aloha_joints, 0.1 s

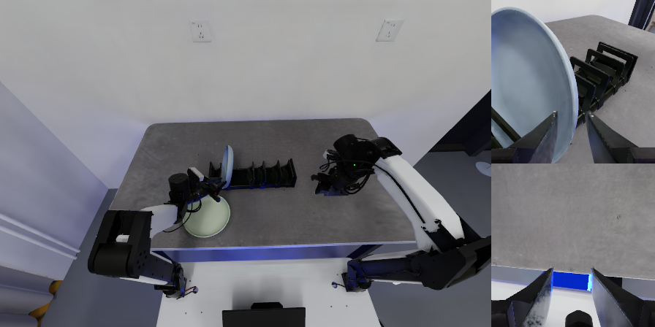R joints 16 77 80 -81 -15 19, 232 -198 216, 10 30 -95, -6 -95 -31, 29. L joints -5 83 27 35 42 9, 345 153 140, 62 -73 -29, -73 -67 12, 25. Camera -114 59 799, 64 -1 -77, -3 -100 -2
[-0.083, 1.453, 0.475, 0.611, 0.736, 0.151, 0.30, 0.271, 1.336, 1.400, -1.422, -0.263, 0.339, 0.36]

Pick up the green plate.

[0.080, 1.305, 0.492, 0.226, 0.865, 0.256, 0.32, 0.433, 1.205, 1.284, -1.278, -0.176, 0.510, 0.37]
